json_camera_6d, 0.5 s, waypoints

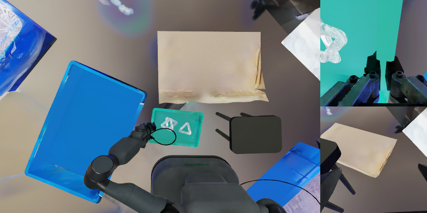R 826 147 1117, -39 -78 48, 89 -46 -2, 101. L -46 112 1521, 24 -20 95, -96 -17 20, 6. Camera 1615, 3 10 -99
{"right": {"position": [0.826, 0.147, 1.117], "rotation": [-0.232, -0.422, -0.876, 0.890, -0.455, -0.017], "gripper": 0.101}, "left": {"position": [-0.046, 0.112, 1.521], "rotation": [-0.120, 0.965, 0.233, -0.964, -0.169, 0.203], "gripper": 0.006}}

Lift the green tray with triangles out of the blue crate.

{"right": {"position": [0.826, 0.147, 1.117], "rotation": [-0.232, -0.422, -0.876, 0.890, -0.455, -0.017], "gripper": 0.101}, "left": {"position": [-0.042, 0.095, 1.568], "rotation": [-0.187, 0.954, 0.233, -0.953, -0.234, 0.191], "gripper": 0.001}}
